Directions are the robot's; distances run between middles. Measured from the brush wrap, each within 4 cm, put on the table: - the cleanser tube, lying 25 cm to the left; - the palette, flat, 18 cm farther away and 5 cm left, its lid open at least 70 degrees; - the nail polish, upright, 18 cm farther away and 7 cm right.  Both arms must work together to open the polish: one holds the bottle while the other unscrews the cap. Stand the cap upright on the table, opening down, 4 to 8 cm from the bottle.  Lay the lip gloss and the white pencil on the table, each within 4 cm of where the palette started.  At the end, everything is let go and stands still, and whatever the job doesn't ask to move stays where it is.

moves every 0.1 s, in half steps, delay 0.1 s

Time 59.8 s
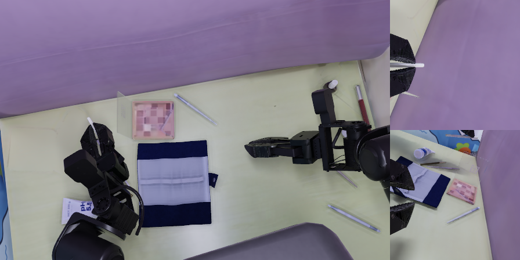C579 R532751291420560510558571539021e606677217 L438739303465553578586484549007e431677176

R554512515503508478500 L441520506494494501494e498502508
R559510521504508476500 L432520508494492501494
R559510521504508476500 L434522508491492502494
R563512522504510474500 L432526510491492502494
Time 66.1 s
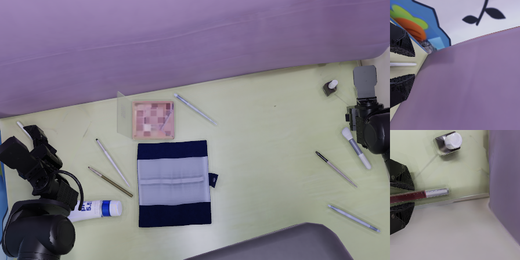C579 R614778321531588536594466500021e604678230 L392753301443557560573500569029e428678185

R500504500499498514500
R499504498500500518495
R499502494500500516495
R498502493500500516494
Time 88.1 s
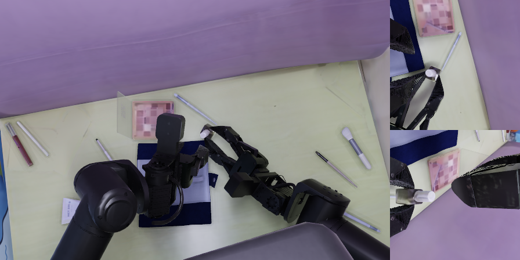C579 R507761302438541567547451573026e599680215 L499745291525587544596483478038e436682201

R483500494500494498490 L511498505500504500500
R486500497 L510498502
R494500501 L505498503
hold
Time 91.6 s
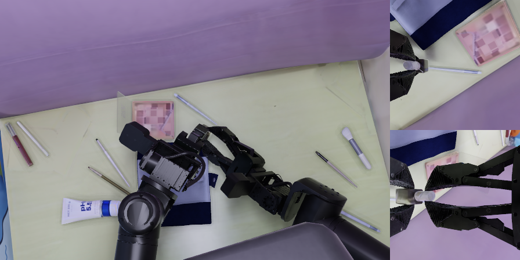C579 R505762302437541566545450574026e598681216 L504754299527586542527451583015e467687189

R496496499 L499502498473412458490e500500498
R496494499 L498502500473412458490
R496492501 L498500501475412459490
R497492503 L497498503475412459490
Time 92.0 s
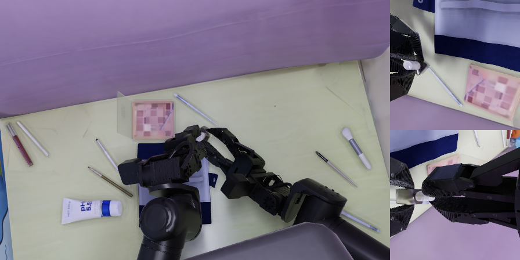C579 R505762301437542565545451575026e598680216 L504755298527586542456473585015e469686190

R495492503 L497496505475414461490e486504548
R495492505 L495492503485450478490e477504535
R495492503 L491488502497488497490
R498496501 L494492501
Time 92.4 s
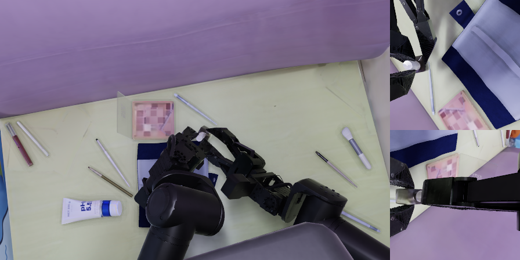C579 R505761301437541566545451574026e598680216 L504753298527587543423492564015e468687195

L497492497
R502504500 L497496497e474502506
R504506501 Le474502506
R506506501
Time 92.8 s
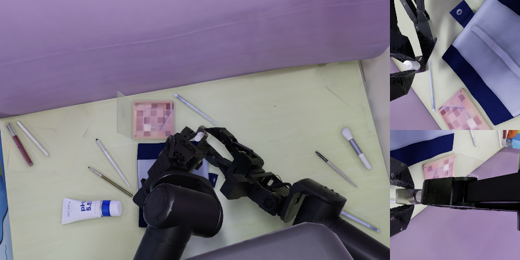C579 R504761301436541565545451575026e598680215 L503753298526587542423492564015e465687196

R506504501
R506504501
R506504501
R504504501
R504504501
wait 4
L493488494500502500490
L489476487
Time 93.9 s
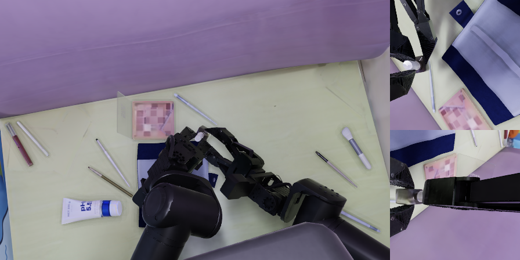C579 R504761301436541565545451574026e598681216 L503752297526587542424492564015e462687198

L484496496496516509490
L484520506489528518490e442494568
L475534519488532522490e439490588
L474534522488532522490
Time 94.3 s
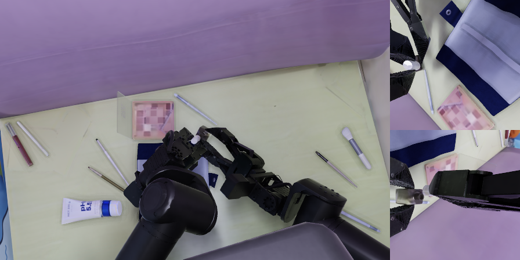C579 R506762301437542566545450574026e598681216 L500754297525591533435490576015e455686205

R485502513489502512490 L475540517488532522490
R477512527477504519490 L480542516486534521490
R484522539470506519490 L477538519488534522490
R487524544470508519490 L472538520488532522490
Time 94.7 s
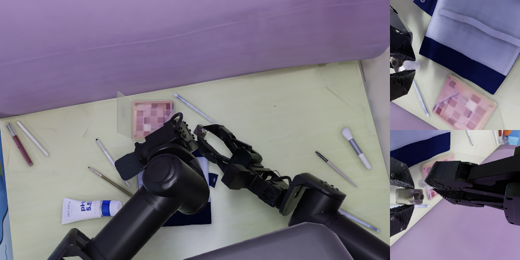C579 R502764305434544561551467579026e595682220 L496762300517596520456489589015e449682220

R489528543470508519490e474510547 L473538518488532522490
R488528540470506519490e473508551 L475538519488532522490
R493518527484502508490 L488520514493518513490
R496516524486504507490 L489518510494514509490
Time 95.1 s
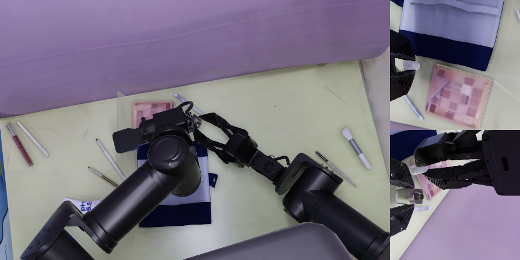C579 R500768312430546555557488581026e589684227 L492768303508599511476492597015e449678230

R494522517481504512490 L492522506494516509490
R497520520483504510490 L490522506493514511490
R499518514493502504490e488500530 L495518505497508505490e507488522
R501518506e493498527 L499516504e501492515
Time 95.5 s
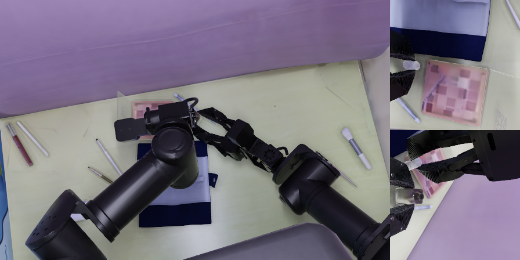C579 R498771315428545553559500580026e586684231 L491773304504600506484495599015e450677235

R502522500 L495516503
R506520501 L496516501
R502518499 L500514498
R501520496 L502514499
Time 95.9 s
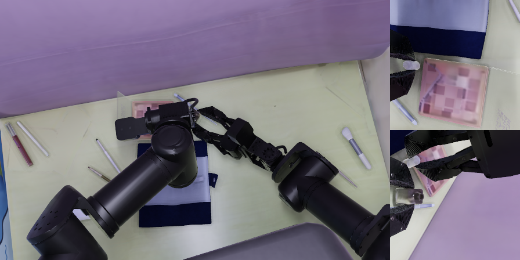C579 R498774315428546553559500581026e584684234 L490775305503600507485494599015e451676236

R500518498 L502514499
R502512499499500498517e503498513 L501508496498500500515
R502506499499500498517e508498510 L501504496498500500515
R505506497499498498515 L501502496500500500513
